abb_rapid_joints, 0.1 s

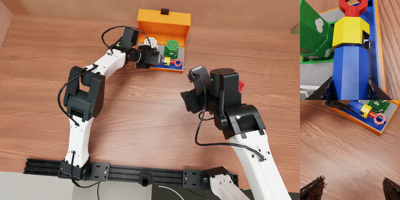R joints 16 67 62 -46 -10 -11, 296 -138 220, 55 33 -77, 51 -86 -1, 64. L joints -16 138 101 -20 40 73, 511 -8 47, 25 -73 -64, -92 3 -39, 32. Camera 56 -8 814, 32 2 -95, 7 -100 1
T_ROB_R: MoveAbsJ [16.2,66.8,61.7,-46.4,-10.1,-11.5], vmax, fine, tool0;
T_ROB_R: g_MoveTo 63.6;
T_ROB_L: MoveAbsJ [-15.8,137.8,101.5,-20.0,39.8,72.8], vmax, fine, tool0;
T_ROB_L: g_MoveTo 32.0;

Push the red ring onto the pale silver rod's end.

T_ROB_R: g_MoveTo 64.0;
T_ROB_L: MoveAbsJ [-15.8,138.2,100.6,-19.2,39.6,72.9], vmax, fine, tool0;
T_ROB_L: g_MoveTo 0.0;
